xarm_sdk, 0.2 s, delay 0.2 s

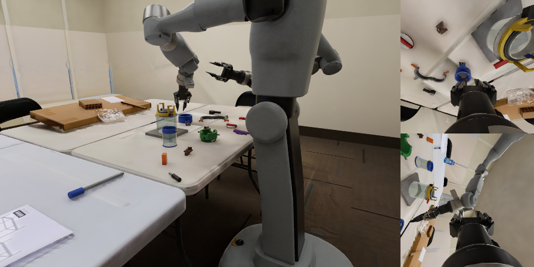R 382 -184 311, 60 75 27, -37 -4 93, 46. L 550 -164 86, 38 -32 -87, 65 76 0, 30. Camera -246 975 371, 49 -82 -29, -86 -51 0
right.set_servo_cartesian([382.0, -184.1, 311.3, 73.6, 14.6, 137.1])
right.set_gripper_position(381)
left.set_servo_cartesian([549.5, -164.5, 86.2, 179.8, 30.1, 139.4])
left.set_gripper_position(248)

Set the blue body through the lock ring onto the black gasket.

right.set_servo_cartesian([372.2, -175.8, 288.6, 72.3, 19.0, 136.5])
right.set_gripper_position(385)
left.set_servo_cartesian([548.3, -165.1, 85.8, 179.8, 30.1, 139.4])
left.set_gripper_position(254)
